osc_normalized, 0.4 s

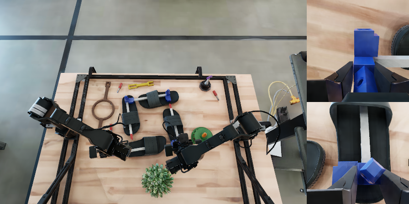R -51 -121 58, 58 12 -81, 18 -98 -1, 22. L -112 220 74, -2 7 -100, 19 -98 -7, 22. Camera -294 14 1054, 43 0 -90, 1 -100 0

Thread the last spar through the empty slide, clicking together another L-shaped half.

[0.003, -0.003, 0.006, -0.012, -0.026, 0.011, 1.00, 0.036, -0.314, -0.026, -0.028, -0.001, -0.003, 1.00]
